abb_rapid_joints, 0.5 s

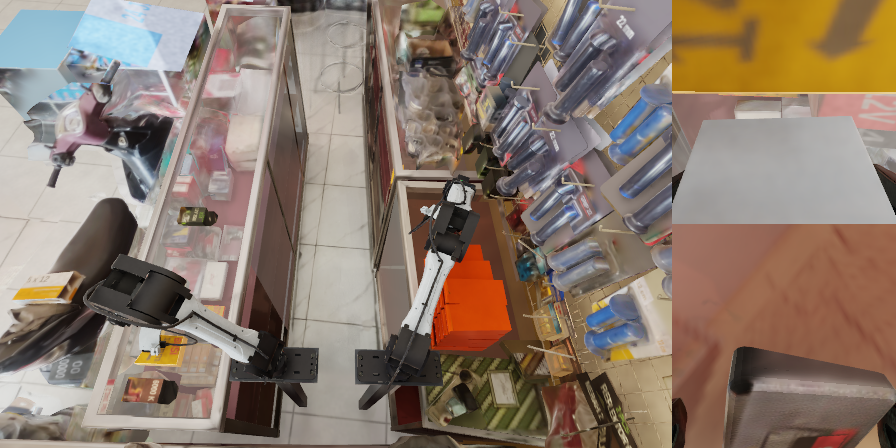R joints -23 171 139 -62 12 -67, 451 -379 14, -14 -17 -97, 71 -71 2, 97. L joints 73 126 64 -24 15 -107, 144 478 77, 26 -2 -97, 0 100 -2, 85. Camera -154 13 1119, 51 0 -86, 2 -100 2
T_ROB_R: MoveAbsJ [-23.0,170.9,138.8,-61.6,12.2,-67.3], vmax, fine, tool0;
T_ROB_R: g_MoveTo 96.9;
T_ROB_L: MoveAbsJ [73.1,126.5,63.6,-24.0,14.6,-107.4], vmax, fine, tool0;
T_ROB_L: g_MoveTo 84.8;

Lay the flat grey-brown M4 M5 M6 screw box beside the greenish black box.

T_ROB_R: MoveAbsJ [-22.8,169.9,136.9,-61.3,11.6,-67.1], vmax, fine, tool0;
T_ROB_R: g_MoveTo 87.6;
T_ROB_L: MoveAbsJ [73.3,117.1,65.3,-33.9,14.5,-106.7], vmax, fine, tool0;
T_ROB_L: g_MoveTo 84.6;
